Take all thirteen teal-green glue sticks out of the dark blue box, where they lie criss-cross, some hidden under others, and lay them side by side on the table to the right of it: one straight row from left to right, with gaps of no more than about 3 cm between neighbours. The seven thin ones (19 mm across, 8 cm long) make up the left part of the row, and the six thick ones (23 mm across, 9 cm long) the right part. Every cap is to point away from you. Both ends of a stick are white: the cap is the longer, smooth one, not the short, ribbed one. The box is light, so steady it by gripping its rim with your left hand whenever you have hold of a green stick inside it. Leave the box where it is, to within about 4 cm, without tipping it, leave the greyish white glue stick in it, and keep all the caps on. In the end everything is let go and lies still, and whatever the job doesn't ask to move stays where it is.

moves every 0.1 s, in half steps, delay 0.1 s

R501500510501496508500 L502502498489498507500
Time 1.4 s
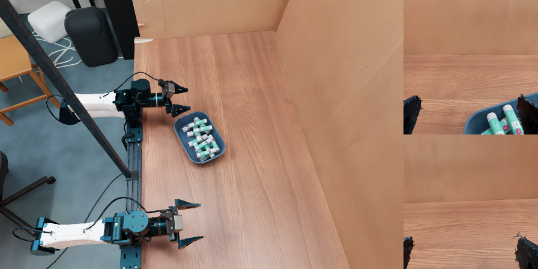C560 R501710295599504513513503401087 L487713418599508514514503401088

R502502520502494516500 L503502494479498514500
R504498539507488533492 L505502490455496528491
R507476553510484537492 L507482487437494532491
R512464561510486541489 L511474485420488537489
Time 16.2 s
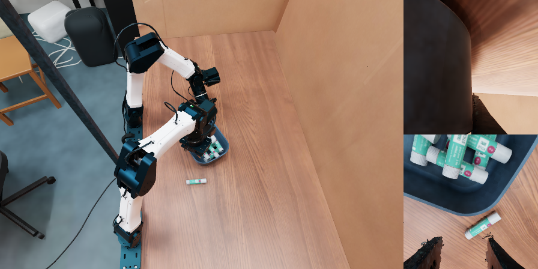C560 R496727363506600494589492456036 L510746409535566434581514557004

R522490562484376482505 L496510498
R522490562484376480500 L496510498
R520488562484376478500 L496508498
R520492564486376479500 L496510498
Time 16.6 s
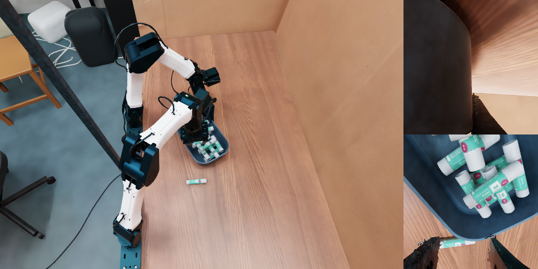C560 R497727373515599495598486515040 L510746409535566434581514557004

R518496560484376476500 L496510498
R517488558488374475500 L496510498
R513480555490374475500 L496508498
R509492551490376477500 L496508498
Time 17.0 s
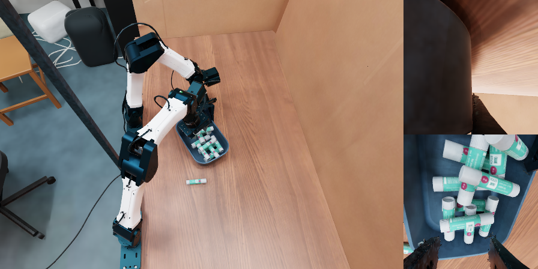C560 R500727386527596507569476568040 L510746409535566434581514557004

R507502549490378477500 L496510498
R504526541492398483500 L496510498
R501548532491418489500 L496508498
R498552518490448495500 L496508498
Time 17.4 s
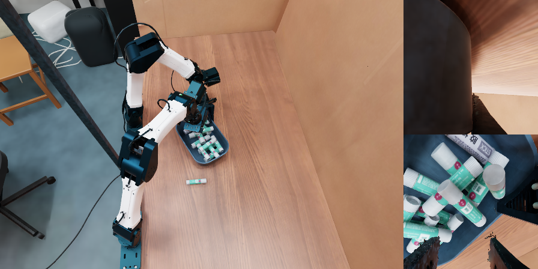C560 R502730395530593522521471593040 L510746409535566434581514557004

R501554506492470499500 L496510498
R502542498492484501500 L496510498
R501528494494490503500 L496508498
R502516496496494502500 L496510498
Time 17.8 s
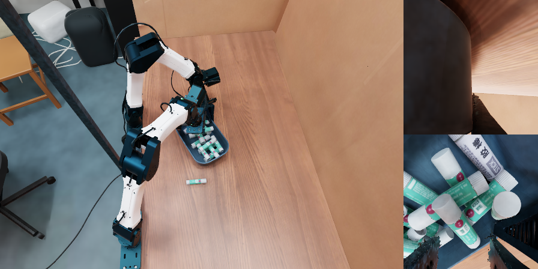C560 R502736397528593524505473596040 L510746409535566434581513557004

R502512496 L496510498
R502512496 L496510498
R505510494 L496510498
R505510494 L496510498
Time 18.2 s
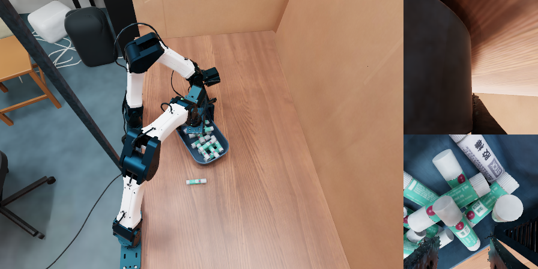C560 R501736397527593524504473596040 L510746409535566434581513557004

R502510496 L496508498
R502510496 L496508498
R502510496 L496510498
R500510498 L496510498
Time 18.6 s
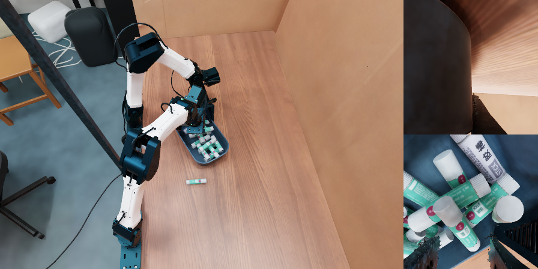C560 R501736397527593524503474596040 L510746409535566434581513557004

R500508498 L496510498
R500508498 L496508498
R502508498 L496510498
R502508498 L496508498
R502506498 L496510498
R500506498 L496510498
R500506498 L496510498
R502506498 L496510498
R502504498 L496508498
R502504498 L496508498
R502504500 L496510498
L496510498
R502504500 L496508498
R502504498 L496508498
R502504498 L496510498
L496510498
R508504499498498496500 L496510498
R516506500499496492500 L496510498
R520512500497494486495 L496510498
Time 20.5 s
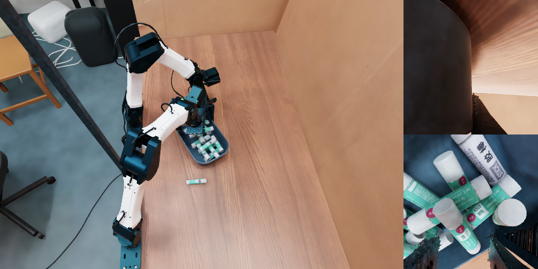C560 R501737398527593525502474596040 L510746409535566434581513557004

R522516498496494482495 L496510498
R521528494493496485495 L496510498
R519536492493500491500 L496510498
R515534491492502495500 L496508498
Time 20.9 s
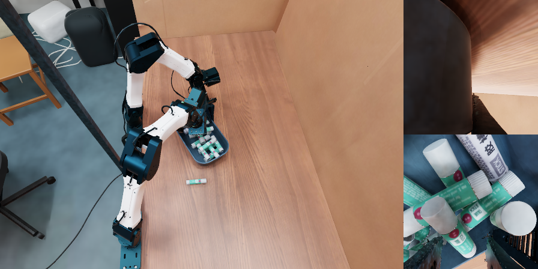C560 R504740399532591527497472596035 L510746409535566434581513557004

R511528493494502495500 L496510498
R511514493496502496495 L496510498
R511504493496502496495 L496510498
R511502493496502496490 L496510498
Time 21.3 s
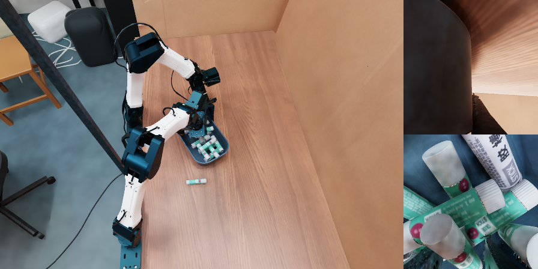C560 R504744399532591526497474597031 L510746409535566434581513557004

R511502493498502496490 L496510498
R509502493498502496490 L496510498
R509500493496502498490 L496510498
R509500491496502498491 L496510498
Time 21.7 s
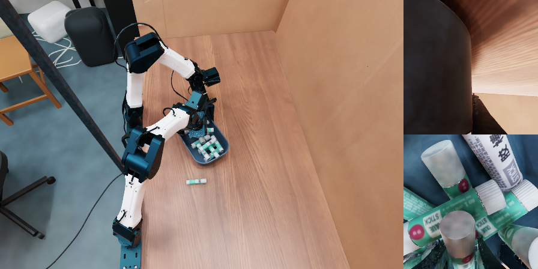C560 R504744399532591526497474596018 L510746409535566434581513557004

R509498493496502498495 L496510498
R509498493496502498495 L496510498
R512458499503502494495 L496508498
R516418506509502493505 L496510498
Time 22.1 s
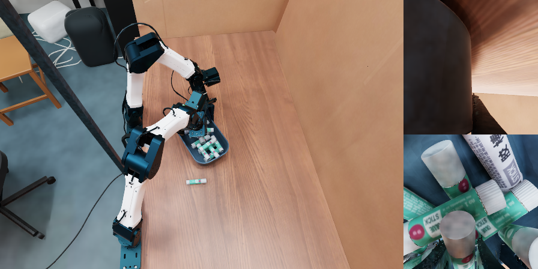C560 R504744399532591526497474596018 L510746409535566434581513557004

R515392508509506491500 L496510498
R517368516513508489500 L496510498
R515362493517538488500 L496510498
R511368469517568486500 L496510498
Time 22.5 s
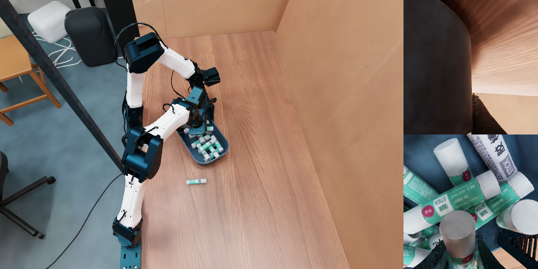C560 R504738398531593522499478597018 L510746409535566434581513557004

R510398443517596488500 L496510498
R508422440517612486500 L496510498
R510446433517622488500 L496510498
R517458429517628488500 L496510498
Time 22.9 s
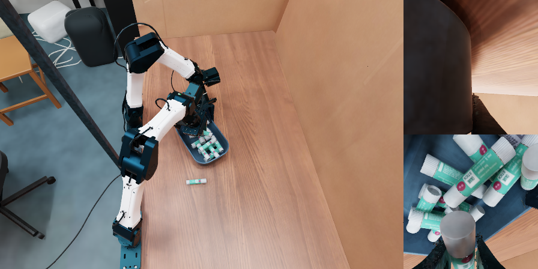C560 R503731386537593502539482590018 L510746409535566434581513557004

R514466433519628492500 L496510498
R510476435520628496500 L496510498
R510484435522628500500 L496510498
R508484434524628504500 L496510498
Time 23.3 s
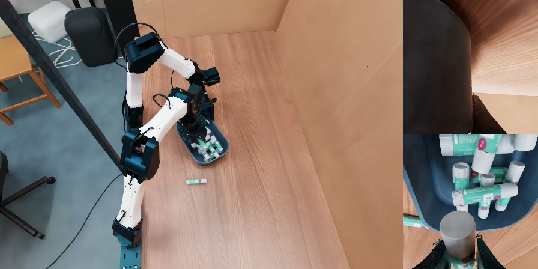C560 R501728373532593480583483553018 L510746409535566434581513557004

R498480434525626510500 L496508498
R489478431525624516500 L496510498
R484478432526622521500 L496510498
R480476432526620523500 L496510498
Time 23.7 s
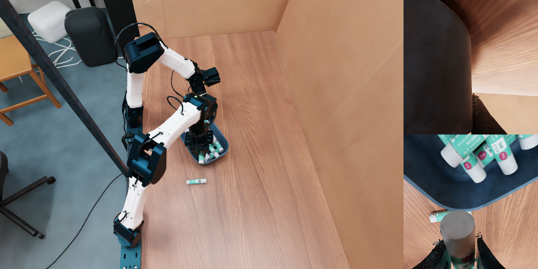C560 R501729359509595472599489493018 L510746409535566434581513557004

R478468436530618523500 L496510498
R478464440532616523500 L496510498
R477464442532616523500 L496510498
R479468446530614523500 L496510498
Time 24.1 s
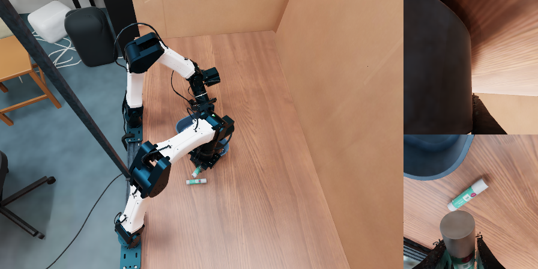C560 R499729344480597484577505437018 L510746409535566434581513557004

R479482446526614521500 L496508498
R481494448522614518500 L496508498
R483534470503584514500 L496510498
R485568492483552512500 L496508498
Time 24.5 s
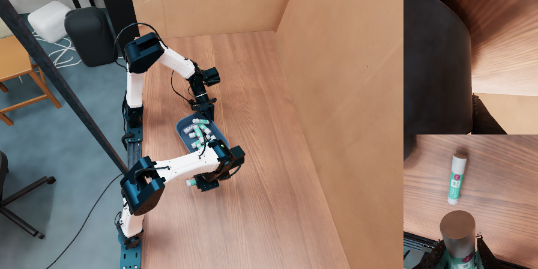C560 R496731333468594509529518406018 L510746409535566434581513557004

R495582514471528511500 L496510498
R502588516463516510500 L496510498
R499578506467510507500 L496508498
R500560498476506500500 L496510498
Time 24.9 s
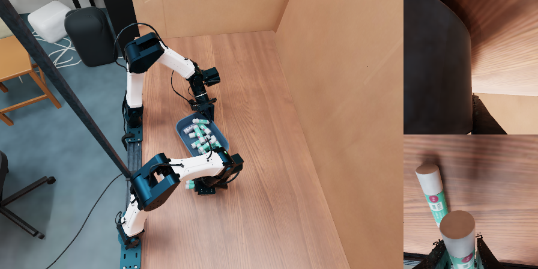C560 R494746334460592502513508401018 L510746409535566434581513557004

R506536499487504493500 L496510498
R502528498493500493500 L496508498
R498518496494500497500 L496510498
R498508496494500497500 L496510498
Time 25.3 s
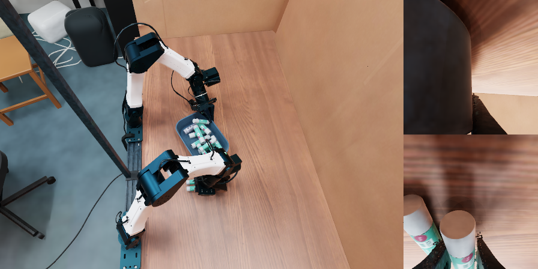C560 R495753335461592498511502401018 L510746409535566434581513557004

R500502496 L496510498
L496510498
L496508498
L496510498
L496510498
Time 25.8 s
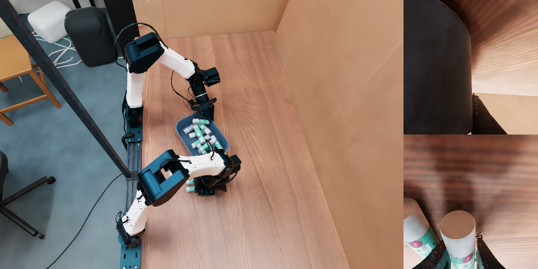C560 R494754335461592497511502401018 L510746409535566434581513557004

L496510498
L496508498
L496510498
L496510498
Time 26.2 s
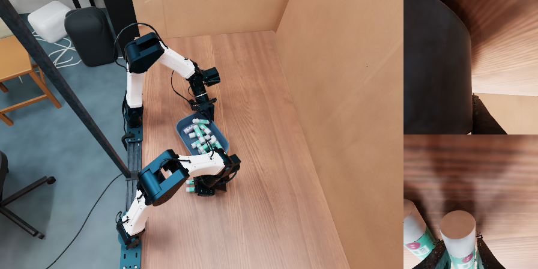C560 R494754334462592495512500401018 L510746409535566434581513557004

L496510498
L496510498
R500502502 L496508498
R500506502 L496510498
R500504500500500500514 L496510498
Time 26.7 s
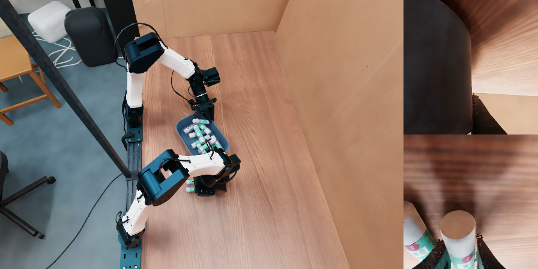C560 R495754334463593495512500401018 L510746409535566434581513557004

R498502500500500502508 L496510498
L496510498
L496508498
L496510498
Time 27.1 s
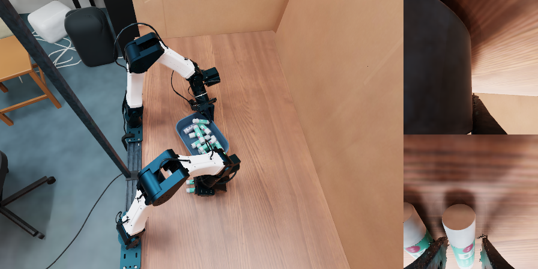C560 R495755334463593495512500401026 L510746409535566434581513557004

L496510498
L496508498
R509468507504498496500 L496508498
R519436516509498493500 L496510498
R520406518509496489504 L496510498
R524384520512492483500 L496510498
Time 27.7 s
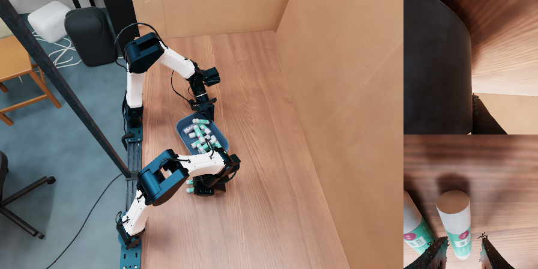C560 R494751334460591494512498401027 L510746409535566434581513557004

R521360536519464470500 L496510498
R523348554528436458500 L496510498
R523362571526410454500 L496510498
R523382573519398452500 L496510498
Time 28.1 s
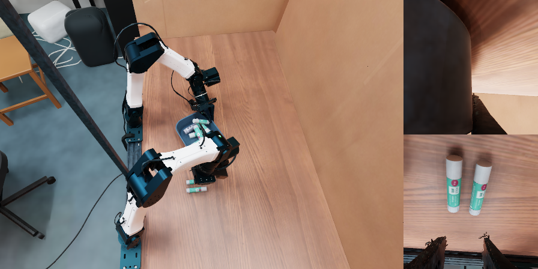C560 R495732340471596494530503405029 L510746409535566434581513557004

R525420571509392451500 L496510498
R526440567501390450500 L496510498
R527462559497390449500 L496508498
R527476555497390447500 L496510498
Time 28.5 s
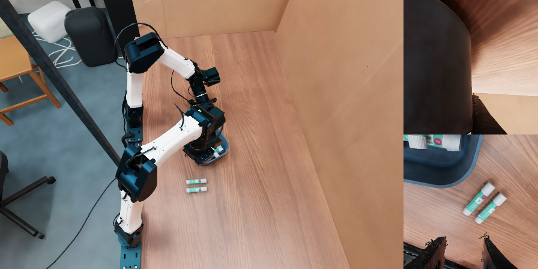C560 R496723353497600491576496435029 L510746409535566434581513557004

R523478550499390448500 L496510498
R518476544501390450500 L496510498
R516468548509388453500 L496510498
R513468550512388455500 L496510498
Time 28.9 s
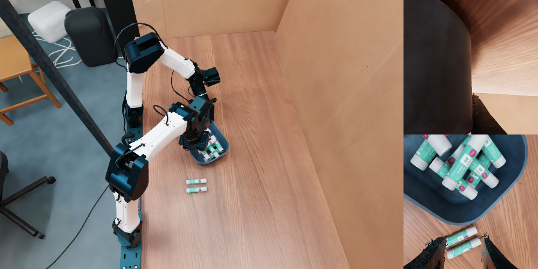C560 R500724365526596503595475483029 L510746409535566434581513557004

R509470549514386461500 L496508498
R505474551515384465500 L496508498
R499492556518380478500 L496510498
R494506560519378486500 L496510498
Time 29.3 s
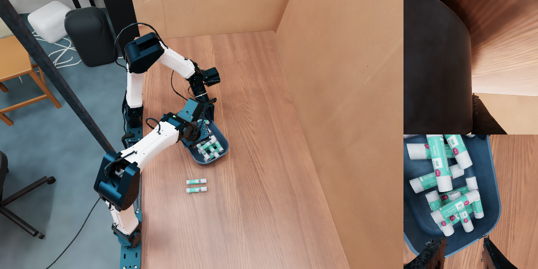C560 R503722376536587533584454530029 L510746409535566434581513557004

R495492568527376491500 L496510498
R492480580533372491500 L496510498
R488486585536374497500 L496510498
R483482589540378502500 L496510498
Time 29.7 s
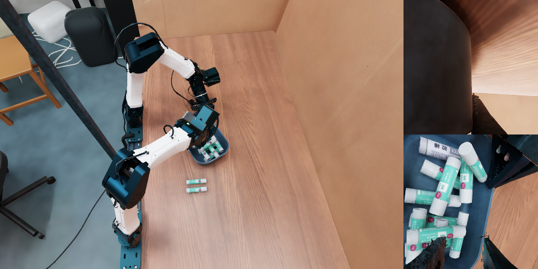C560 R505725386512582556555448565029 L510746409535566434581513557004

R473498576534404503500 L496510498
R471512568532432503500 L496510498
R475510550524460500500 L496510498
R486502539518478500500 L496508498
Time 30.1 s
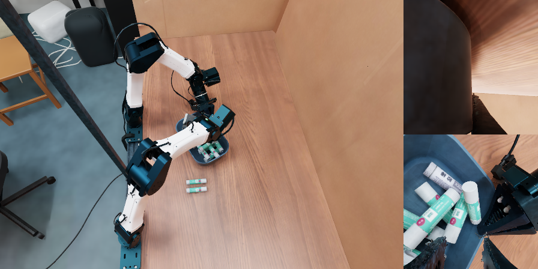C560 R503730396482575564527442577029 L510746409535566434581513557004

R491496535514486499500 L496510498
R491498533512490499500 L496510498
R496494526510494499500 L496510498
R498490518508496501500 L496508498
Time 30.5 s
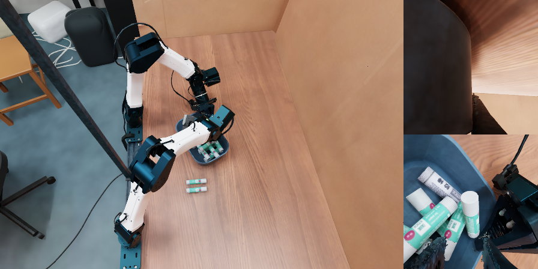C560 R501733400478573565523439576029 L510746409535566434581513557004

R499488512508496501500 L496508498
R501488512508496501500 L496510498
R499488512506496501500 L496510498
R499488510506496503500 L496508498
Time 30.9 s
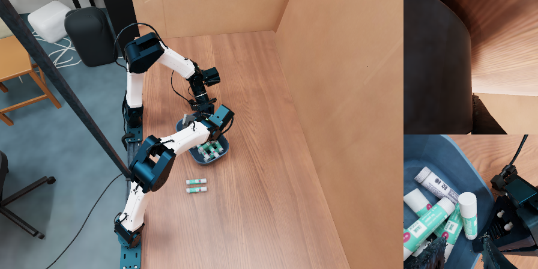C560 R501733400479572566522438575029 L510746409535566434581513557004

R499488510506496503500 L496510498
R499488512506496503500 L496510498
R499486512506496501500 L496510498
R499486512506496501500 L496510498
R499486512508496501500 L496510498
R501486510508496501500 L496510498
R499486510506496501500 L496510498
R490500517512494505500 L496510498
R483516527517490508500 L496510498
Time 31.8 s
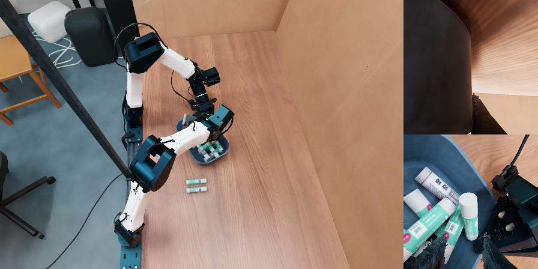C560 R501733401479572566522438575029 L510746409535566434581513557004

R477532530515492509500 L496510498
R470550523505494513500 L496508498
R474544524501496512500 L496510498
R482530524501498508500 L496508498
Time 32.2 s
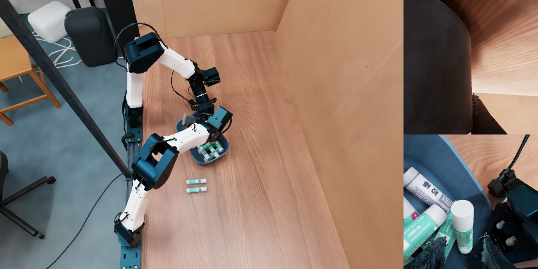C560 R500738405477568570520433572029 L510746409535566434581513557004

R488518523503498506500 L496510498
R492510521504498504500 L496510498
R496502516504498504495 L496510498
R499498512504500504495 L496510498
